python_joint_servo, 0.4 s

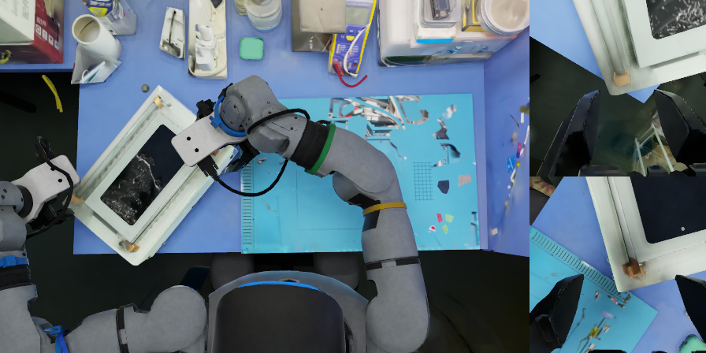R joints -91 -7 54 27 6 32 82, 254 114 153, -22 39 -89, 82 57 5, 82. L joints -88 121 -92 2 -23 17 -80, 163 370 161, 6 -10 -99, -83 -56 1, 47. Camera 146 8 847, 8 4 -100, 0 -100 -4
right.servo_j([-1.583, -0.117, 0.946, 0.475, 0.107, 0.561, 1.431])
right.gripper.move(0.082)
left.servo_j([-1.528, 2.110, -1.599, 0.042, -0.410, 0.289, -1.402])
left.gripper.move(0.047)

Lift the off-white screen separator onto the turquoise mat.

right.servo_j([-1.669, -0.098, 1.025, 0.527, 0.099, 0.527, 1.434])
left.gripper.move(0.046)
